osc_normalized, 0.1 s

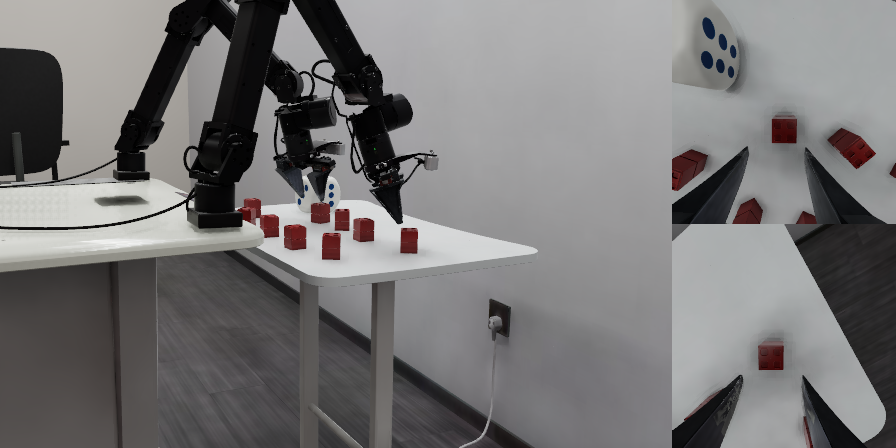R 355 -246 68, 27 -19 -94, -52 -85 2, 57. L 336 81 65, 31 12 -94, 31 -95 -2, 57. Camera -336 -1368 290, 44 88 -18, 89 -45 1

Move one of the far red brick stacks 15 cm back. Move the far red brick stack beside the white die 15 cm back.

[0.024, -0.004, -0.054, -0.001, 0.000, 0.006, -0.39, 0.035, -0.007, -0.040, -0.002, -0.004, -0.004, -0.37]
